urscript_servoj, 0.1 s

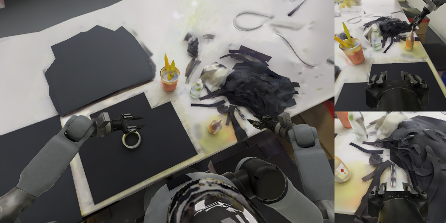R joints -133 60 87 115 31 -33 -40, 209 -542 73, 62 4 -78, 7 -100 1, 45. L joints -19 -28 72 -107 -58 15 44, 399 22 200, -3 -79 -62, -100 4 0, 40. Camera 99 31 1056, 33 -15 -93, -42 -91 0
servoj([-2.3277, 1.0449, 1.5271, 1.9995, 0.5416, -0.5784, -0.7055]) # right
rq_move(143) # right
servoj([-0.3335, -0.4973, 1.2578, -1.8623, -1.0072, 0.2667, 0.7698]) # left
rq_move(155) # left

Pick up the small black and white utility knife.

servoj([-2.3230, 1.0330, 1.5031, 1.9872, 0.5461, -0.5731, -0.6886]) # right
rq_move(154) # left
